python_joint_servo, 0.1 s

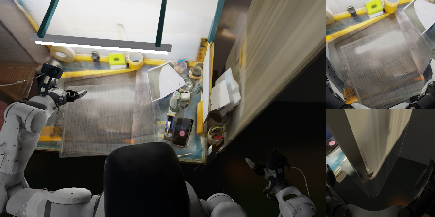R joints -161 -66 162 -125 -19 -49 19, 250 -449 206, 91 35 -25, 35 -94 -2, 126. L joints 76 -24 -108 -122 11 10 -74, 456 339 377, 79 -24 -56, -28 -96 1, 126. Camera 17 -46 1160, 41 2 -91, 3 -100 0
right.servo_j([-2.815, -1.151, 2.832, -2.174, -0.334, -0.863, 0.332])
right.gripper.move(0.126)
left.servo_j([1.331, -0.426, -1.876, -2.129, 0.190, 0.182, -1.285])
left.gripper.move(0.126)

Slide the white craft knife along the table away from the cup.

left.servo_j([1.318, -0.434, -1.852, -2.126, 0.189, 0.185, -1.281])
